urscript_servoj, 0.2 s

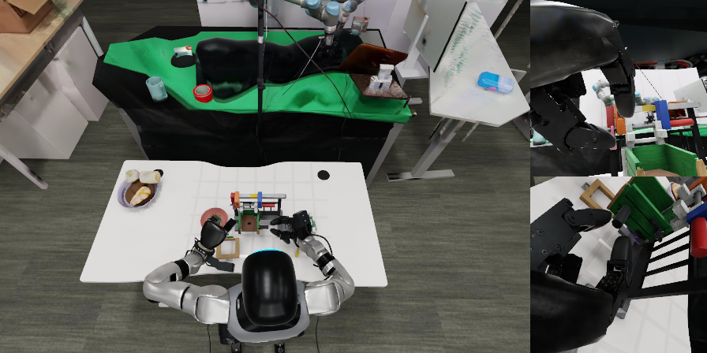R joints -17 -36 34 7 54 21 -13, 316 -43 120, 9 100 0, 93 -8 -35, 22, tips -8 73 127, 1 104 125, -44 50 62. L joints -37 69 -79 -11 27 14 70, 300 107 191, 64 -46 -61, -21 66 -72, 25, tips -15 -70 126, -14 -105 125, -52 -47 58. Camera -146 11 1138, 57 -3 -82, -7 -100 -1
servoj([-0.3010, -0.6256, 0.5854, 0.1157, 0.9507, 0.3595, -0.2241]) # right
rq_move(202) # right
set_thumb([-0.008, 0.073, 0.127]) # right
set_index([0.001, 0.104, 0.125]) # right
set_middle([-0.044, 0.050, 0.062]) # right
servoj([-0.6440, 1.2054, -1.3745, -0.1998, 0.4662, 0.2493, 1.2233]) # left
rq_move(191) # left
set_thumb([-0.015, -0.070, 0.126]) # left
set_index([-0.014, -0.105, 0.125]) # left
set_middle([-0.052, -0.047, 0.058]) # left

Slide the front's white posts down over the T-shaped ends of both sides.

servoj([-0.2797, -0.6467, 0.5661, 0.1180, 0.9643, 0.3451, -0.1958]) # right
rq_move(184) # right
set_index([0.001, 0.103, 0.125]) # right
rq_move(177) # left
set_index([-0.013, -0.105, 0.125]) # left
